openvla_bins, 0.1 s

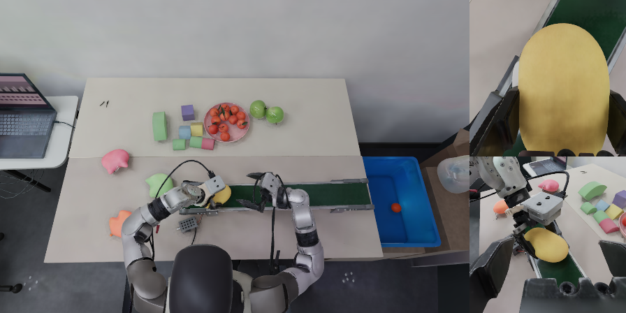R 31 103 885, -90 -13 41, 33 -81 49, 85. L -66 143 1001, 45 15 88, 48 79 -39, 62. Camera 1066, 2 -41 -91

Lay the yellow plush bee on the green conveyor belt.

128 128 128 128 128 128 254 128 128 129 129 129 128 181
